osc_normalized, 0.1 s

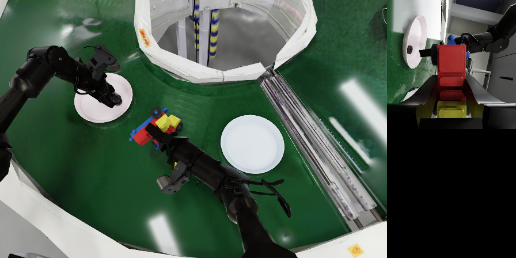R 408 66 148, 37 92 -8, -17 15 97, 31. L 531 243 52, 33 -24 -92, 58 81 0, 37. Camera 168 -115 748, 41 13 -90, 27 -96 -1

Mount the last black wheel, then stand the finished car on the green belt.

[0.000, 0.000, 0.000, 0.000, 0.000, 0.000, 1.00, -0.003, 0.000, -0.029, 0.000, 0.000, 0.000, 0.13]
